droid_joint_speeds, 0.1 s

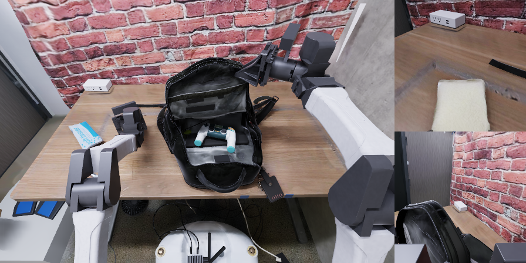R joints -2 123 121 2 -61 -4, 574 -120 334, 51 86 0, 85 -51 7, 22. L joints 1 148 111 15 -28 -9, 669 330 19, 81 47 -34, 49 -87 -2, 68. Camera 51 24 632, 69 -1 -73, -3 -100 -2

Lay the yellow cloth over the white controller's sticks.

[0.00, 0.00, 0.00, 0.00, 0.00, 0.00, 0.75, -0.04, -0.38, -0.20, -0.17, -0.04, -0.02, 0.23]
